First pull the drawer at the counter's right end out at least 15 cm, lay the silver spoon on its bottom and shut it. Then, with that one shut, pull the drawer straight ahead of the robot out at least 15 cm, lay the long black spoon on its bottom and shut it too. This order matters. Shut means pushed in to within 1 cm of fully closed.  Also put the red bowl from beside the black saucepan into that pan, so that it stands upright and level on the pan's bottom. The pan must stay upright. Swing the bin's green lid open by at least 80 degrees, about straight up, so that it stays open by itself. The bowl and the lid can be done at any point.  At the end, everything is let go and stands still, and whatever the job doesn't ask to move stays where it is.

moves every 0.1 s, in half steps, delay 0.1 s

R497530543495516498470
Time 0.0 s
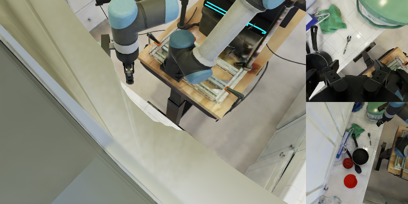C565 R479675361497600501490499600085

R496560588489532496470
R493584621486544493471
R495584621486542493487
R494588619487542495500
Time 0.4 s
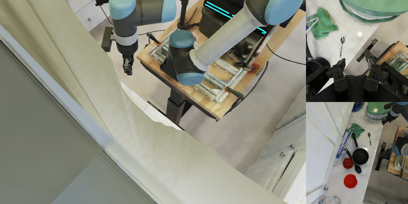C565 R478685376500600495509505599055

R493590617487542495500
R491592616485542496500
R490594614485542496500
R490598610483542497500
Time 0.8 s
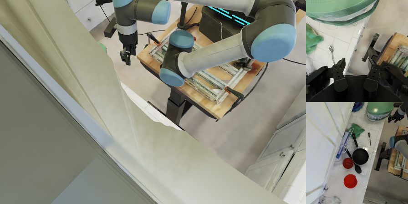C565 R476700398500599486535513593055

R489600606483542497500
R484604601480540500500
R479608599481540502500
R471614587479540503500
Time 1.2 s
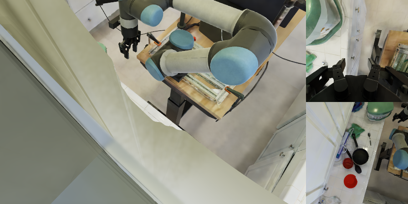C565 R473718417495597477558522579055

R464618580478542501500
R451622562478540501500
R442624552479540503500
R432624535481536502500
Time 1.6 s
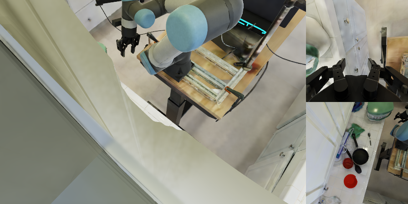C565 R466739432487594467575531559055

R428624530479536503500
R419622521478532501500
R417620520477532502500
R414608514478528501500
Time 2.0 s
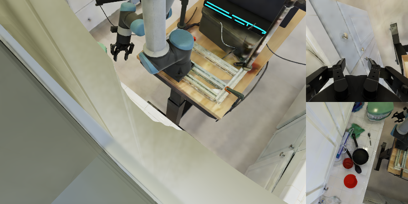C565 R452760438477589460585539537055

R415600512478526501500
R417588507478520501500
R419582506478518501500
R450550501485510500500
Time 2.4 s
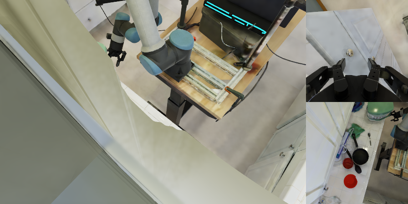C565 R436778441469583453588543518055

R479522498494504501500
R502500495
hold
R503500497
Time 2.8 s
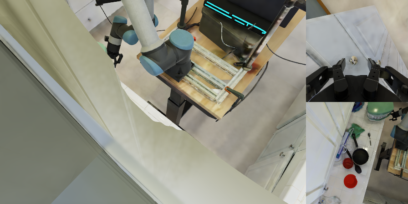C565 R431783442467581451589544514055

R503500497
hold
hold
hold
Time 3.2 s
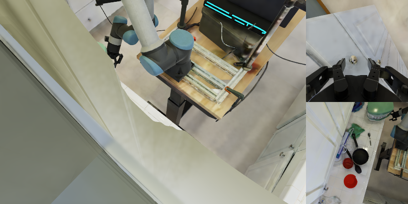C565 R432783441467581451589544514055

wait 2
R493520485493500490500
R488540468489500481500
R486550465487500475500
R490542469489498476500
R494530481492498482500
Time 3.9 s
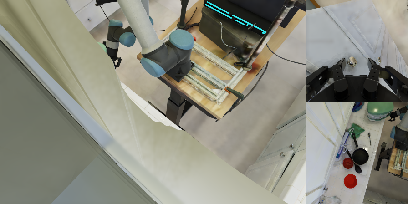C565 R430789437476581446593535511055

R495522485492500488500
R498512495496500495500
R498506496
R507502506504498500500
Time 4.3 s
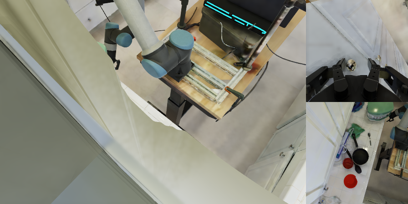C565 R429792434482580442595529511055

R512502512510498502500
R523502527520496506500
R527500536529492511500
R541498552530492513500
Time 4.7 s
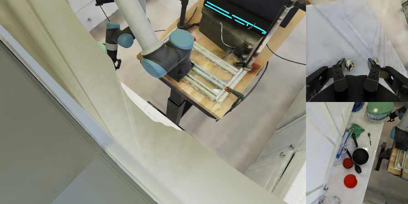C565 R432792437481583448594531515055

R549498561528492514500
R561500571518494510500
R564500574510496508500
R567500575501498502500
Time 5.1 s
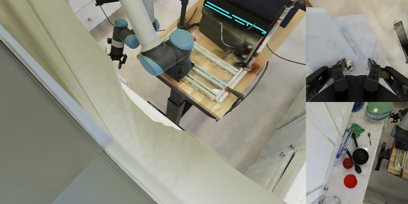C565 R440792448476589461590535524055

R568500573497498499500
R567500571494498496500
R565502572494498496500
R552502558
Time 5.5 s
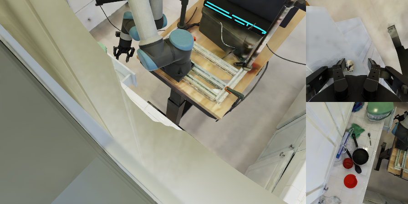C565 R452792461476588459590536524055

R543502546
R524500524
R511500515
hold
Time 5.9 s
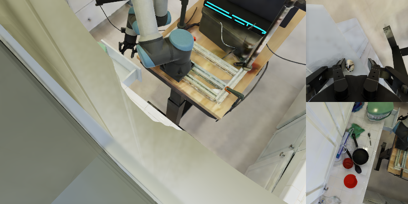C565 R458792468477587457590535524055

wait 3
R504476509518500505500
R506454519533500509500
R521420508550504499500
R532402494556510488500
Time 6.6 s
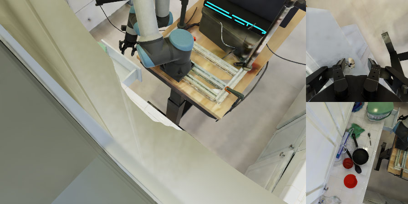C565 R459787470475592469590534528055

R540388467550510480500
R537386455541502479500
R529388432527490477500
R525390414521484478500
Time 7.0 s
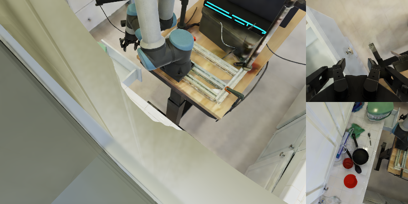C565 R466768464485599497593515533055

R523400395513478481500
R523410386512478483500
R526428378509474487500
R528438373508474490500
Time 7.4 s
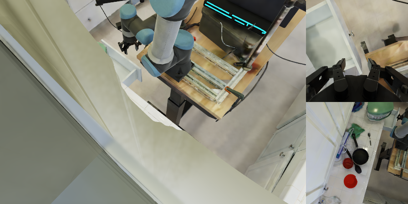C565 R470750446497600505589500545055

R530456366506472493485
R527464361505472496485
R523478356500470500486
R518484356498470501500
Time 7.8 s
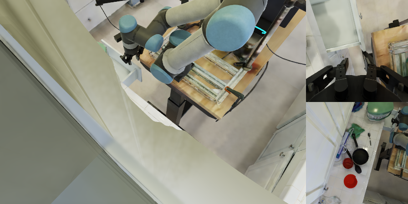C565 R475742421500600509580494560041

R515492353496470502500
R513494354496468500500
R512498352494466501500
R512498352493466499500
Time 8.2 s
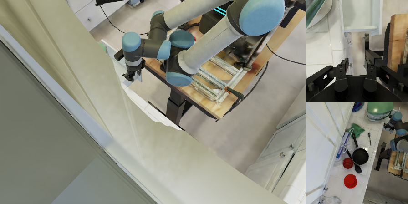C565 R478740395498600507566496575040

R510500353495466498500
R510500353495464498500
R509502354497464497500
R509504354497464497500
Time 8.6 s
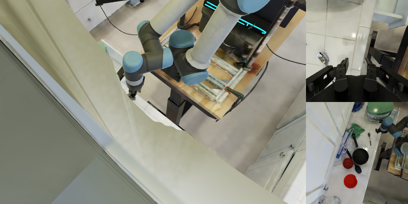C565 R480740369498600503548499588040

R507504359497466497500
R508506362497466497500
R504504412497480497500
R502504462499492498500
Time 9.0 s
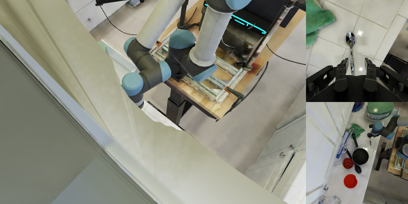C565 R482741344499600500529500596040

hold
hold
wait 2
R502540499
R503580501
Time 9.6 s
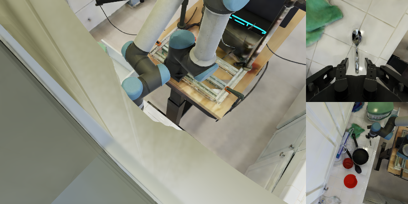C565 R482741342500600500527500596040

R504586500
R503558501
R503524501
R503512501
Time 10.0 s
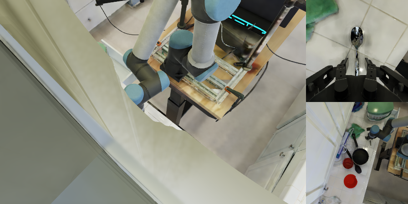C565 R482753342500600500527500596040

R503502501500500500460
R501502502500500500460
R501502502500500500461
R500502500500500500476
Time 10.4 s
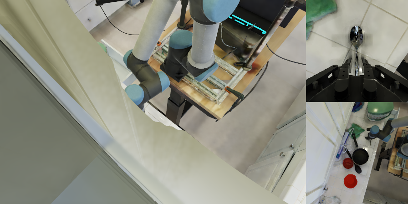C565 R482754342500600500528500596017

R500502500500500500491
R500498500500500500491
R500500500500500500491
R500500500
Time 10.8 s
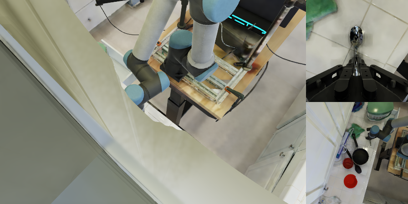C565 R482754342499600500528500596009

R500500500
hold
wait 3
R500466511500508500491
R502434523498514501491
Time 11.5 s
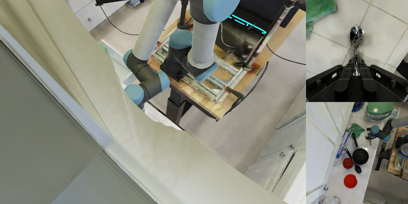C565 R482753342500600500528500596009

R500430568496540502491
R501452605496558502491
R501476633498570501491
R500478636498564501491
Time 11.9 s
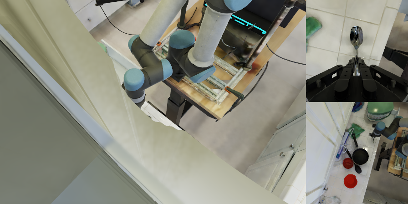C565 R482743355499600499551502586009

R496486638498558501491
R492486638496556502491
R489492637496550500491
R487494637495548498491
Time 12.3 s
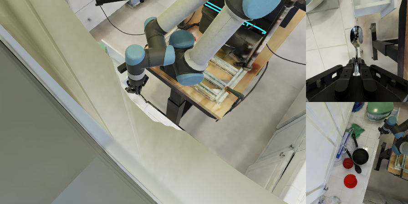C565 R481741380498600498579503561009

R483500637495540498491
R480504636495538498491
R475514634493532499491
R470520634493532499491
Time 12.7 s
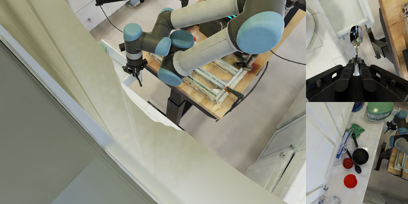C565 R478741405498600495592504539009

R457532624494526501491
R449540615494524501491
R429556596496518500491
R416564582499516498491
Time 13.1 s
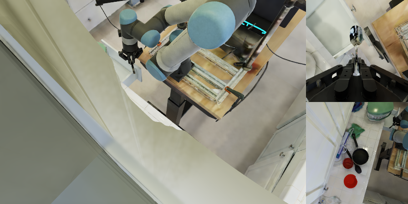C565 R470746427497600492597505523009

R405578556505510498491
R401582543509508496491
R407592527513506494491
R413594522513504494491
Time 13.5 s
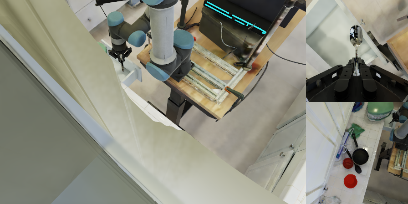C565 R453760437498600495599503517009

R448610510509502496491
R473620503
R497630499
R497628499
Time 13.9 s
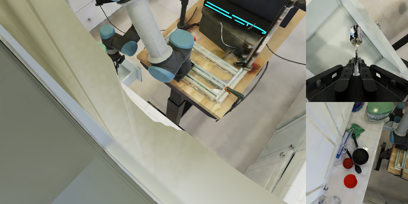C565 R444780439500600500599500515009

R500602500
R500574500
R500534500
R500516500
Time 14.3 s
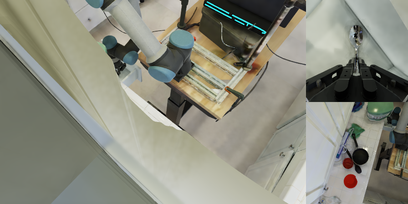C565 R444797439500600500599500515009

hold
hold
R500500500500500500519
R500500500500500500519
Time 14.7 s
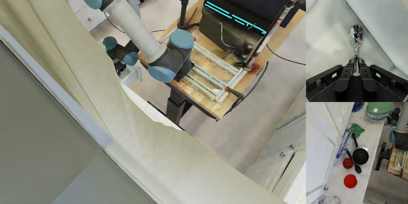C565 R444797439500600500599500515009

R500500500500500500519
R500500500500500500510
hold
hold
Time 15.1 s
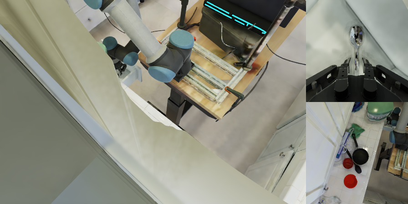C565 R444797439500600500599500515028

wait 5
R500456500
R500410500
R503372507500512500500
R508372512500522500500
R522382525500548500500
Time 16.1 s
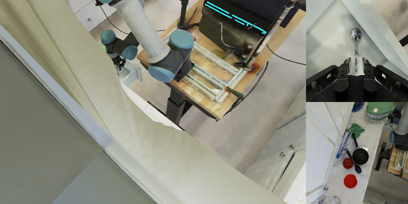C565 R445782440501600500599499512028

R532390536501564502500
R553426559496580502500
R565454576493580503500
R576490586491580504500
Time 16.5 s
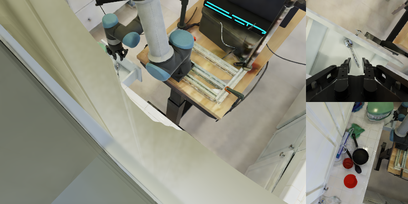C565 R451765447500600499596500473028

R576500586492576506500
R553538559490554507500
R529564531487530510500
R503576501487510510500
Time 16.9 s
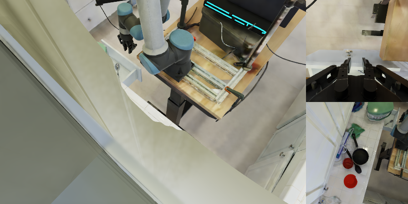C565 R463768461495600494577500436028

R497564493489504509500
R485538482494500505500
R483518477
R473502470495500504500
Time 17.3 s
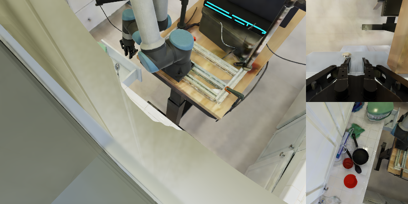C565 R462778459489599488575500434028

R472502467492500506500
R460502455482500515500
R450504443478500519500
R440504430472500526500
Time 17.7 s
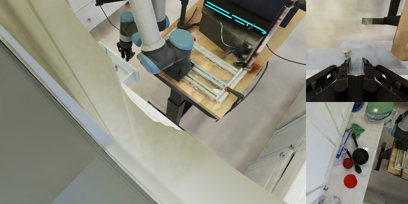C565 R456778453484597482575500434028

R437506428472500526500
R435506424470500527500
R433506425468500526500
R439504429469500525500
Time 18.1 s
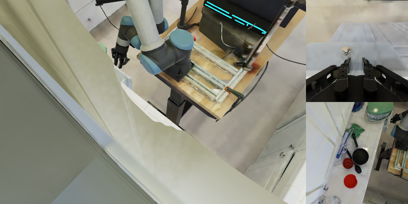C565 R445779440469589465575500434028

R442504434473500523500
R457502449481500517500
R468502462487500510500
R479500472492500506500
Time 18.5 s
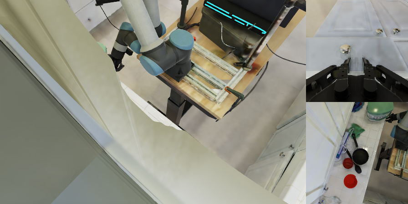C565 R436780430458578453575500434028

R478502475492500506500
R486500484495500504500
R494500492
hold
